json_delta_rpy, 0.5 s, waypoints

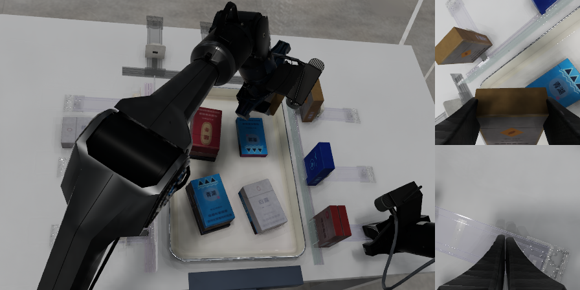R 173 -278 17, 37 11 -92, 35 -94 2, 0. L 392 -64 139, 12 -52 -85, -75 51 -41, 49. Camera -8 199 719, 45 -23 -87, -9 -97 21

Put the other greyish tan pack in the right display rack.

{"right": {"position": {"x": -9.4, "y": 2.7, "z": -4.9}, "rotation": {"roll": 0.4, "pitch": 1.8, "yaw": 0.6}}, "left": {"position": {"x": 22.8, "y": -35.5, "z": 6.5}, "rotation": {"roll": -15.4, "pitch": 17.3, "yaw": 7.8}, "grip": 0.45}}
